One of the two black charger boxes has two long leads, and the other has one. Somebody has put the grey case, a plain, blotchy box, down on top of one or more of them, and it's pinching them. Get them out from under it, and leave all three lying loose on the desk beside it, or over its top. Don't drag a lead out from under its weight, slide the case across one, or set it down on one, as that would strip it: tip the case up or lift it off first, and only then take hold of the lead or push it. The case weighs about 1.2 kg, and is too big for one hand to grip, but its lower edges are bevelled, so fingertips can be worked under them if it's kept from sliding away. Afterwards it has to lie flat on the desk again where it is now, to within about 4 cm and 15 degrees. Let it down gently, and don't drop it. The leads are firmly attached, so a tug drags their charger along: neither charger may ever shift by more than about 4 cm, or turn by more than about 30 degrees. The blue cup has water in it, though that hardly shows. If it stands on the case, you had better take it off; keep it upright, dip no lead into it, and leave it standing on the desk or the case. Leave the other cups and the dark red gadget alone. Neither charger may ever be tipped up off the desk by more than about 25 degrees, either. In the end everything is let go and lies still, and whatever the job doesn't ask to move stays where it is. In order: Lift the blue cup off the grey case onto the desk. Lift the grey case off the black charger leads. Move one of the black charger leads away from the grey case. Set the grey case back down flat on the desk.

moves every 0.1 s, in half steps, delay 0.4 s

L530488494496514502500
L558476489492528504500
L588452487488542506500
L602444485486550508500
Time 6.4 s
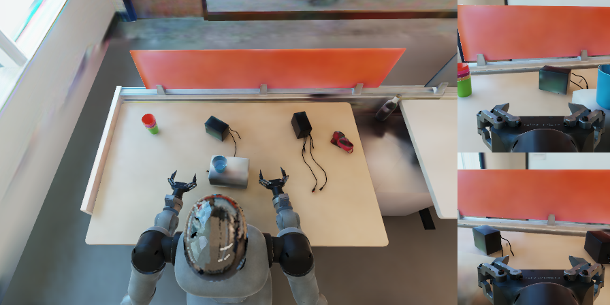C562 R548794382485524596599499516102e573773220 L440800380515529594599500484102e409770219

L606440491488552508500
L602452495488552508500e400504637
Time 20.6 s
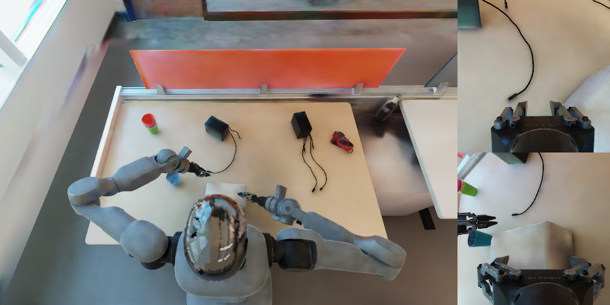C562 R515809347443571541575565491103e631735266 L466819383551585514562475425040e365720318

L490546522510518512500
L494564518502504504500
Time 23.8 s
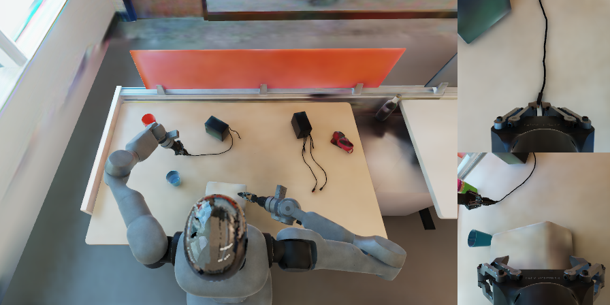C562 R515809347443571541575565491103e631735266 L431840423541591506515500401008e390721344

hold
L504498500
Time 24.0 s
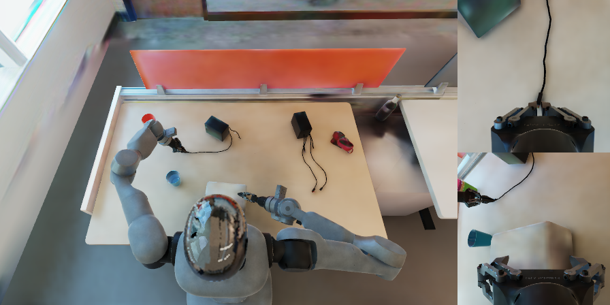C562 R515809347443571541575565491103e631735266 L428841427541591507516500401008e393723346

hold
hold
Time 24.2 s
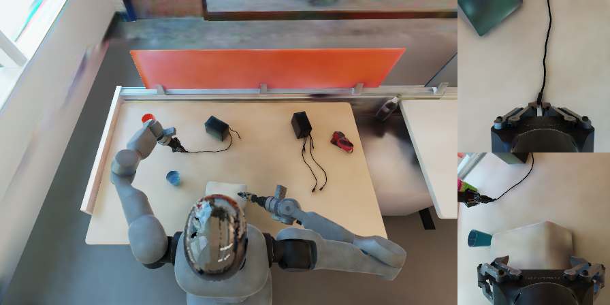C562 R515809347443571541575565491103e631735266 L428841427540591507516500401008e393723346

hold
hold
L500492500500500500540
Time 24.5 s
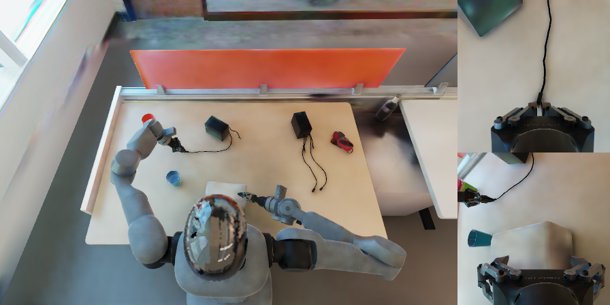C562 R515809347443571541575565491103e631735266 L428840427541591507516500401008e393723346

L500484500500500500540
L498468502500500502540
L498456502500500502540
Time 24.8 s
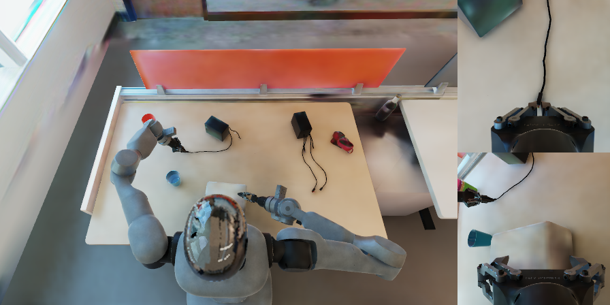C562 R515809347443571541575565491103e631735266 L428840427541591507516500401008e393723346

L512446486496492496540
L520444466492482492540
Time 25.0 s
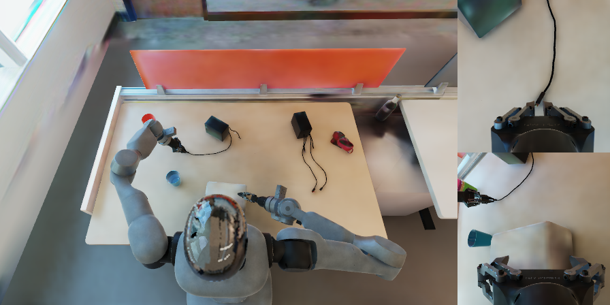C562 R515809347443571541575565491103e631735266 L428840427541591507516500401025e392723346

L539454442486468486527
L557462425480460482513
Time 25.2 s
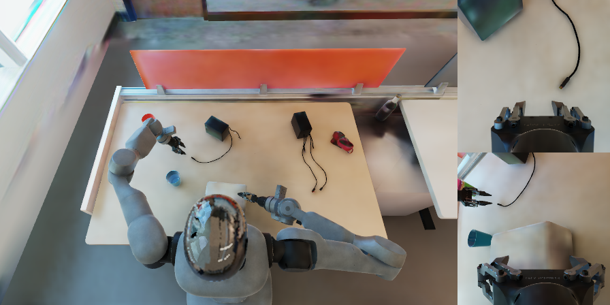C562 R515809347443571541575565491103e631735266 L428836427541591507516500401053e391720345

L565468411478458480500
L565466413478458480500e435506431
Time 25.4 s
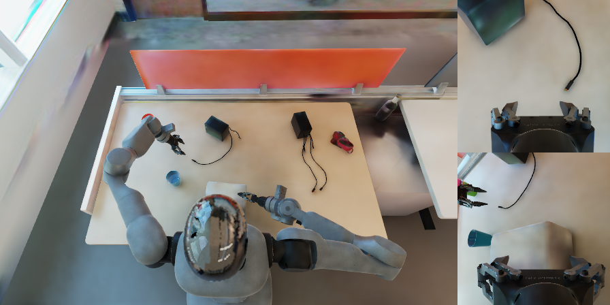C562 R515809347443571541575565491103e631735266 L429830425541591507521498402081e387717343

L565466413478458480500e441510429
L567468413478456478500
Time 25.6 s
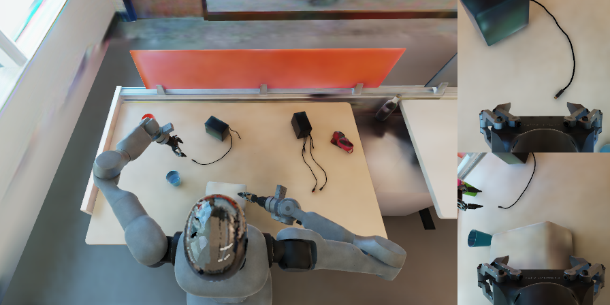C562 R515809347443571541575565491103e631735266 L432826420545589508535491407099e380714338

L563468409478456480500
L559468409478458482500
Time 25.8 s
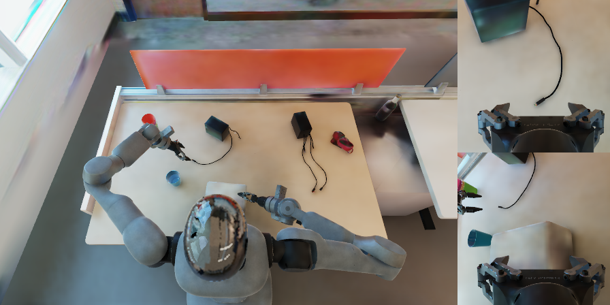C562 R515809347443571541575565491103e631735266 L438823412550586509549481415100e374713332

L563466409480458480500
L561468409480458480500e467486436
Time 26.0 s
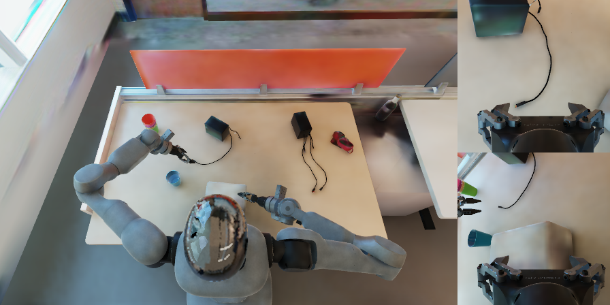C562 R515809347443571541575565491103e631735266 L444819404554583512561470427100e368714324

L559470407478458480500e473482440
L559470409478458482500
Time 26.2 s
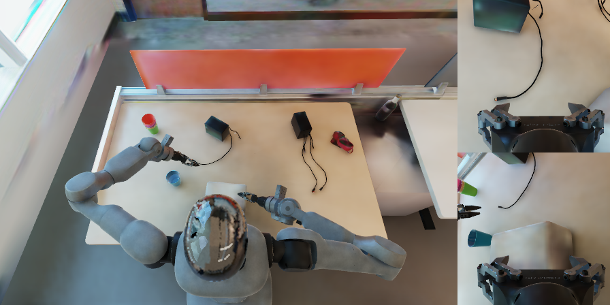C562 R515809347443571541575565491103e631735266 L450816396558580515570460441100e363715316

L549482405482466486500
L543494401484474488500
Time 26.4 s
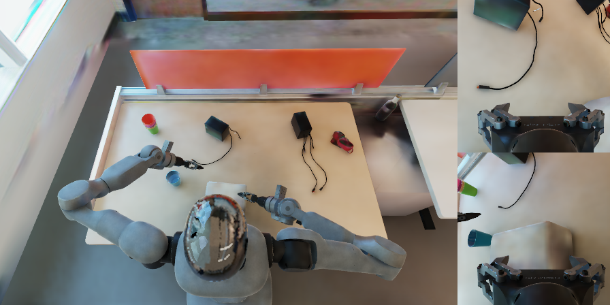C562 R515809347443571541575565491103e631735266 L455812389561577520576451457100e359715309

L531510400490486492500
L523518398
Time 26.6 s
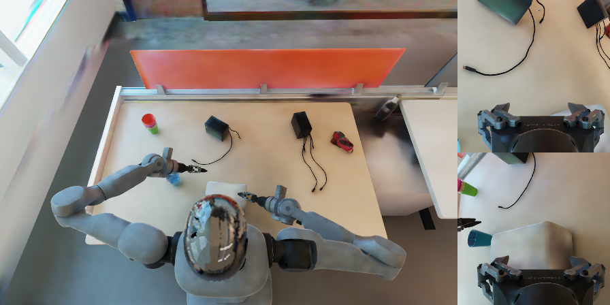C562 R515809347443571541575565491103e631735266 L461808381563574524578443474100e356713303

L515522410
L511518426
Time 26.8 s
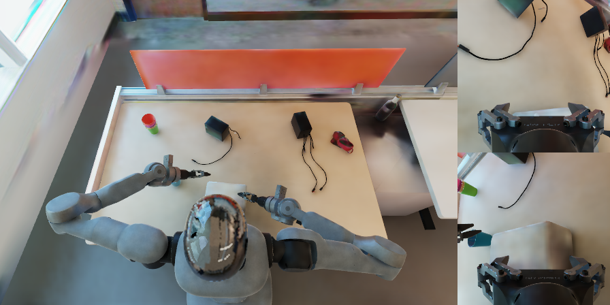C562 R515809347443571541575565491103e631735266 L465807373563573528577438487100e354713298

L506510458
L502506482
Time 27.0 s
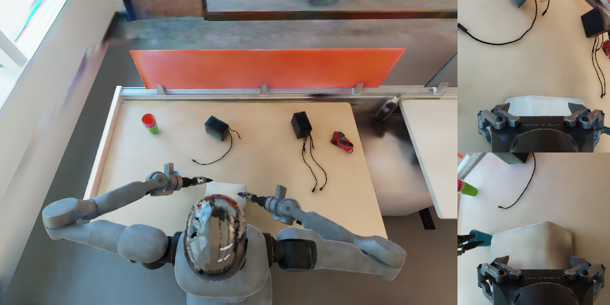C562 R515809347443571541575565491103e631735266 L468808363563572529576436492100e353712293

hold
hold
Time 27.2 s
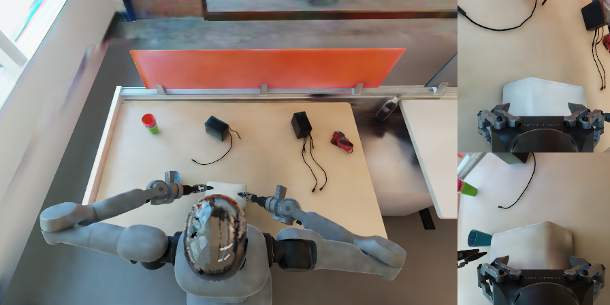C562 R515809347443571541575565491103e631735266 L469810355563572529576436492100e353712290

hold
R476518502 L514510496
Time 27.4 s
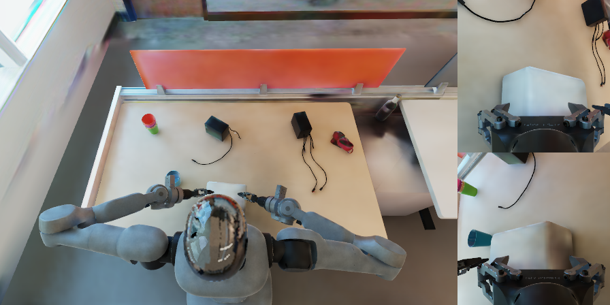C562 R515809347443571541575565491103e631735266 L469811352564572528576436492100e352712289

R452534505500498498500 L530520494
R444524503500496502500 L536514488
R452506503500496506500 L534504486498502498500
R462490496500498508500 L538488482498506492500
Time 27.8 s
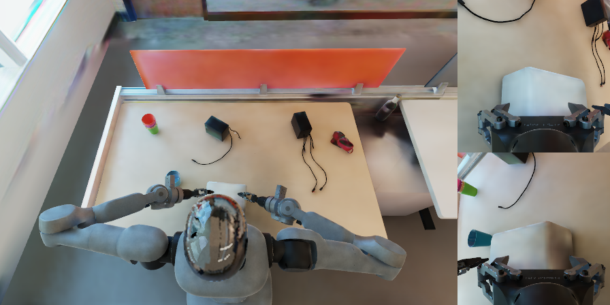C562 R515809347443571541575565491103e631735266 L469811352564572528576436492100e352712289

R460478490500496512500 L542480478498508490500
R458460488500494514500 L542464476498508490500
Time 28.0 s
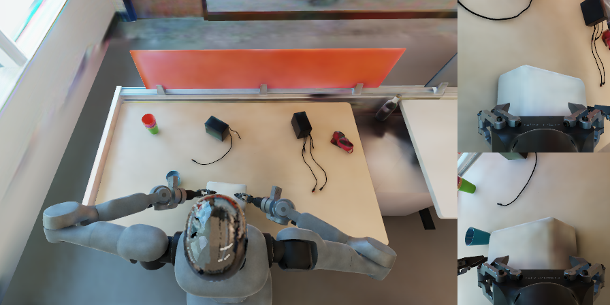C562 R509812347443572541576565492103e627745266 L473812351564572529576436492100e353713293

R456446489502494514500 L544450475498508488500
R462430510502494514500 L548434495500506488500
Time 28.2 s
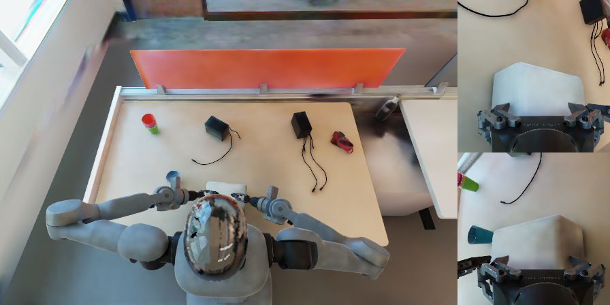C562 R507813348443571541575565492103e625749267 L475813351564571528576435492101e354714295

R468418532502492514500 L554422519502506488500
R475432574506488512500 L565434555502506488500
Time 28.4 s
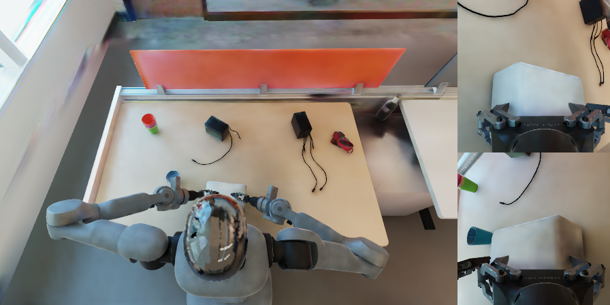C562 R507813348443571541576565492103e624750267 L476813351564571528576435492102e354714295

R479454600504488514500e473544558 L573456579502504488500
R477462612502490516500 L573464593502502490500e535536582
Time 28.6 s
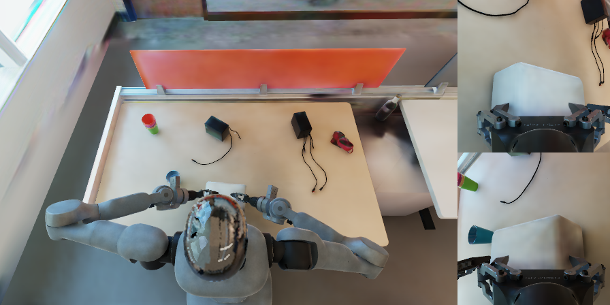C562 R506812348442572539575565491103e624750268 L475811351564572528576435494102e354714294

R473460610502488516500 L571464591502502490500e537538576
R469460586502488516500 L569464571502504488500
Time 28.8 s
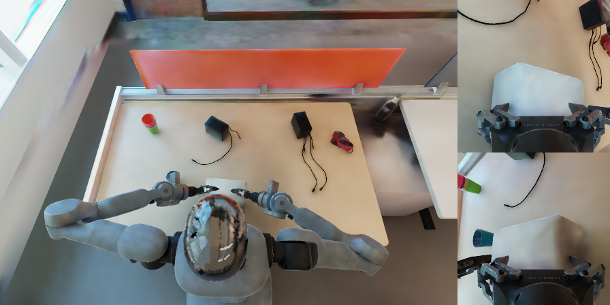C562 R507808353442572538575565492103e624751271 L476807357563572529576435495102e354714297

R465462564502490516500e489498566 L565466553502506488500
R454466525500490516500e496490542 L556468517502508490500
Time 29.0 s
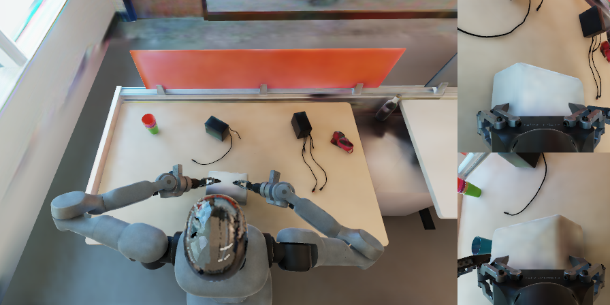C562 R510807364441572537576565494103e622754276 L479807367563572530576435496102e357716304

R450464499502492516500 L552464495502508490500
R448464483500492516500 L552464481502508488500
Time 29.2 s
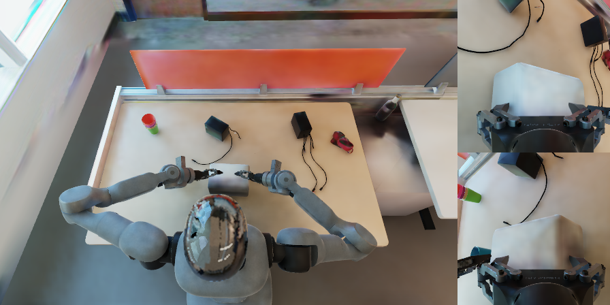C562 R512807376440572536576565496103e619757283 L481806378562572532576435498102e360719310

R448466481500492516500 L552464481502508488500
R450466481500492514500 L552462481502510488500
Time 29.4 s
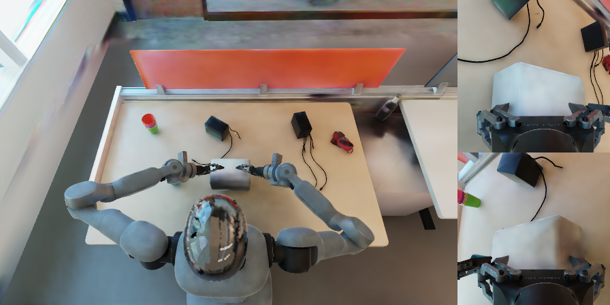C562 R513807382440571536576565497103e619757287 L482807383562572532576435498102e362720313

R450466481500492514500 L552462479502510488500
R450466481500492514500 L552462481502510488500
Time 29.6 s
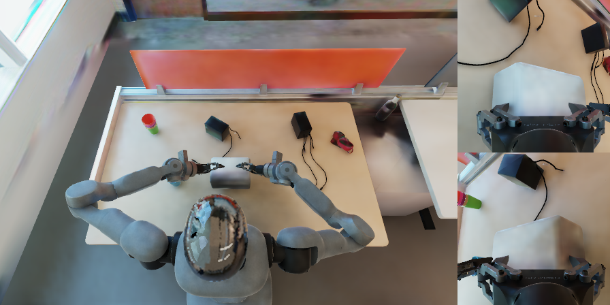C562 R513806384440571536575566497103e619756289 L482807384561572532576435498102e362720314

R450466481502492514500 L552462481502508488500
R450466481502492514500 L552462481502508488500
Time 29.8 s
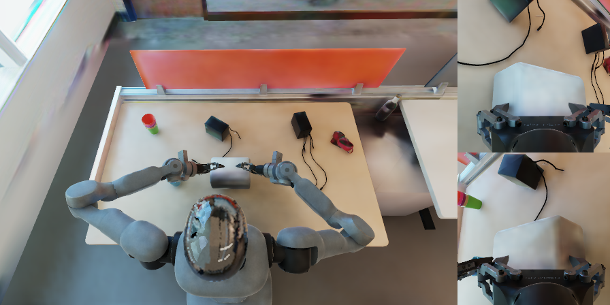C562 R513806384439571536575566497103e619756289 L482807384561572533576435499102e362720314

R450482481500492514500 L554478481502510488500
R450500481500492514500 L554496481502510488500
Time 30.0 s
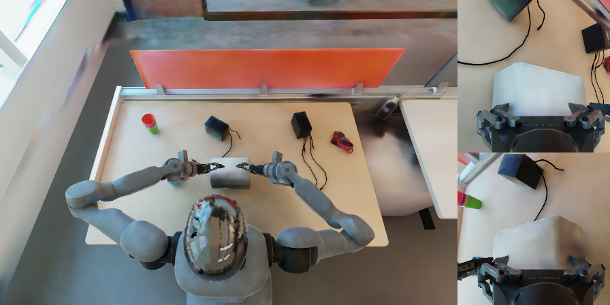C562 R513806384439571536575566497103e619756289 L482807384561572532576435499102e362720314

R454504483500492514500 L548500483500508490500
R456498483500494512500e506484516 L542492484500506490500
R466492488500496508500e512474520 L534486490502506492500
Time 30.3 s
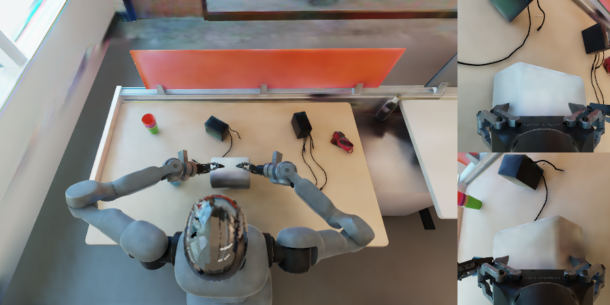C562 R513807384440571536575566497103e619756289 L482807384561572533576435499102e362721314

R478492492500494506500 L528488492502506494500
R492496500502498502500 L514494498502504498500
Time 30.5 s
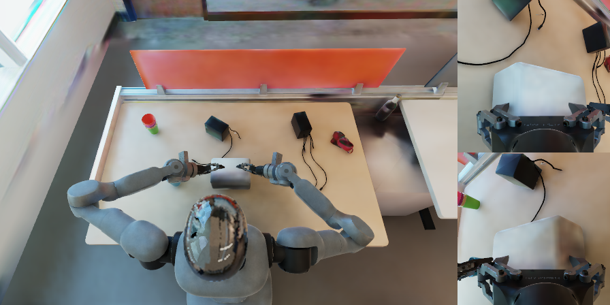C562 R513810384440571536575566497103e619756289 L482810384562572532576435498102e363722315

R506502504502500498500 L498502502502500502500
R528488502e522460502 L476490502
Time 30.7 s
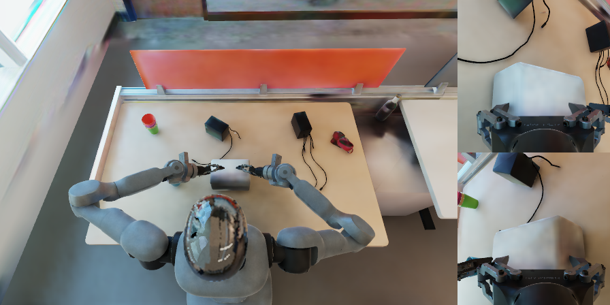C562 R513812383440571536575566496103e619755289 L482812384561572532577436499102e363722315

R550476501e536440494 L454478501
R570448505 L434448505
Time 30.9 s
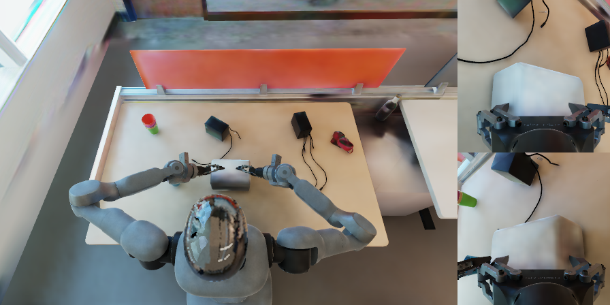C562 R513813383440571536576565497103e620753290 L482812384561572533576436498102e363722315

R568426499 L436422505
R556424503 L450422509e475478446
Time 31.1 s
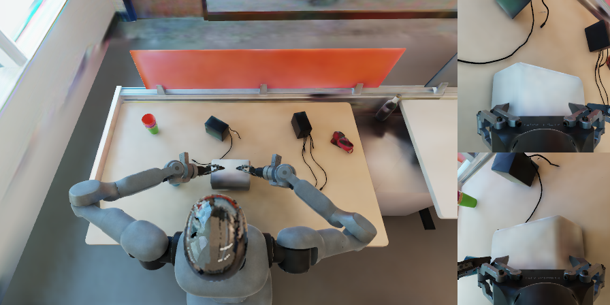C562 R514813383439571536575566497103e621752290 L482812384562572533576436497102e363722315

R544440503 L460440504e484488458
R522468502 L480470498
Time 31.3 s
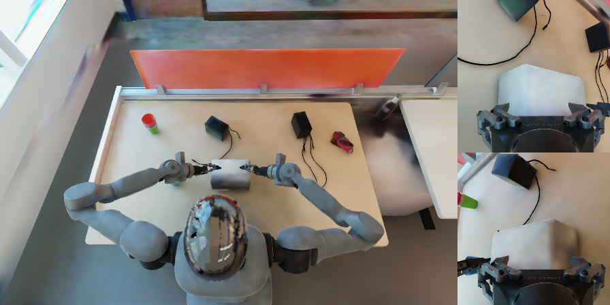C562 R519809383439571536575566497103e625745289 L476810384561572532577436498101e360719310

R508488504e506482502 L494490500
Re502490504
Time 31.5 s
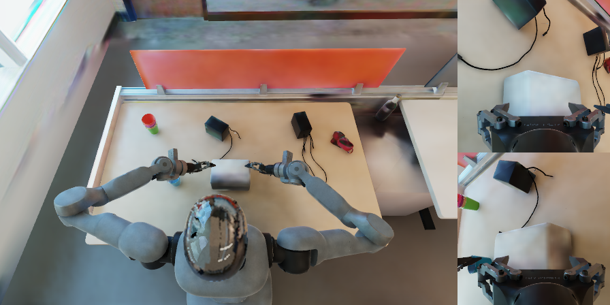C562 R526802383440571536576565497103e628739286 L470801385561572533577436498101e357716305

hold
hold
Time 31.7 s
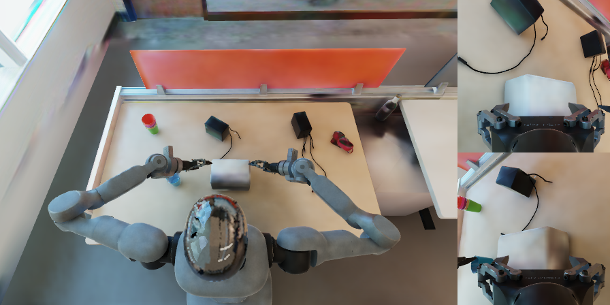C562 R530797383440571536576565497103e630735285 L466797385561572533577436497101e356715301

hold
hold
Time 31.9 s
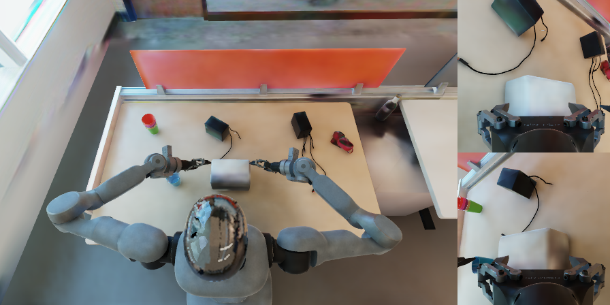C562 R530796383440571536576565497103e630734285 L466796385561572533577436497101e355715300

hold
hold
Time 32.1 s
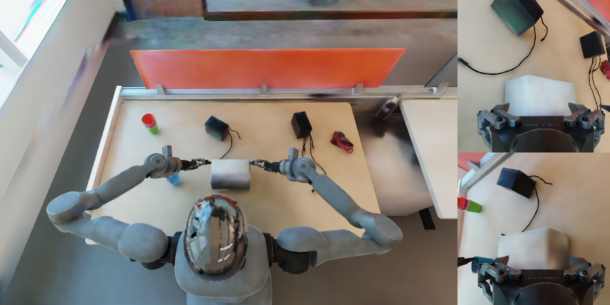C562 R530796383440571536576565497103e631733285 L466796385561572533577436497101e355715300

hold
hold
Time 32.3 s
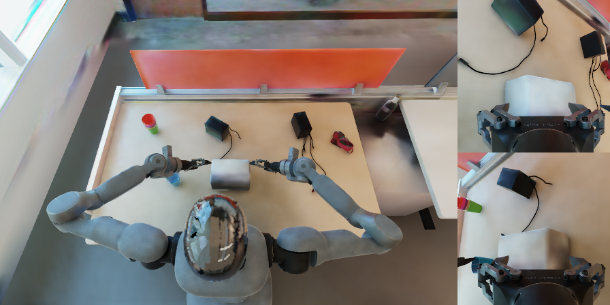C562 R530796383440571536576565497103e631733285 L466796385561572533577436497101e355715300

hold
hold
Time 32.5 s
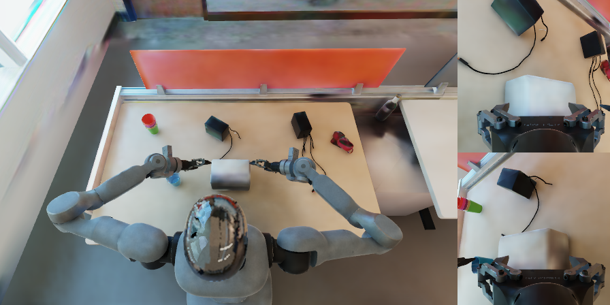C562 R530796383440571536576565498103e631733285 L466796385561572533577436497101e355715300

hold
hold
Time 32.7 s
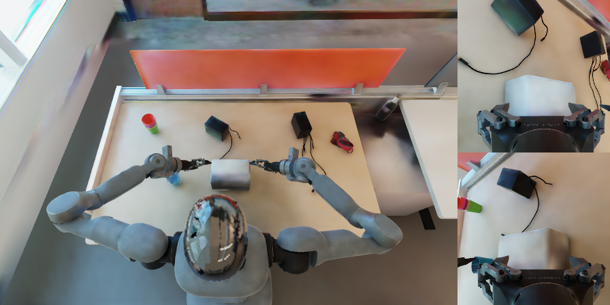C562 R530796383440571536576565498103e631733285 L466796385561572533577436497101e355715300

hold
hold
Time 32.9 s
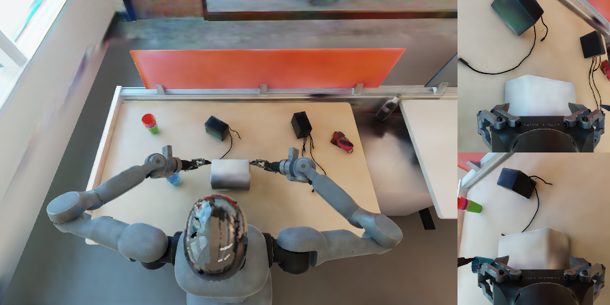C562 R530796383440571536576565498103e631733285 L466796385561572533577436497101e355715300

done
